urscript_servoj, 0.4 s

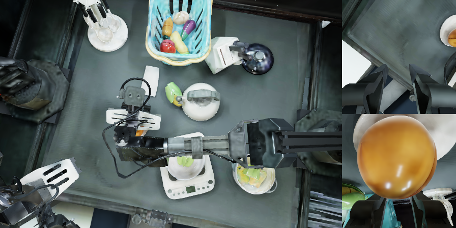R joints 12 61 -53 -44 87 107, 21 130 37, 70 9 -71, -4 100 9, 29. L joints -44 -4 14 0 84 4, -208 245 186, 7 5 -100, 66 -75 1, 32. Camera -114 1 719, 17 3 -99, 18 -98 0
servoj([0.2016, 1.0699, -0.9247, -0.7712, 1.5168, 1.8738]) # right
rq_move(139) # right
servoj([-0.7685, -0.0644, 0.2421, 0.0027, 1.4585, 0.0709]) # left
rq_move(129) # left

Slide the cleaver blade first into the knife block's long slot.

servoj([0.1993, 1.0642, -0.9141, -0.7850, 1.5172, 1.8762]) # right
rq_move(144) # right
servoj([-0.7778, -0.0644, 0.2424, 0.0027, 1.4584, 0.0705]) # left
rq_move(127) # left
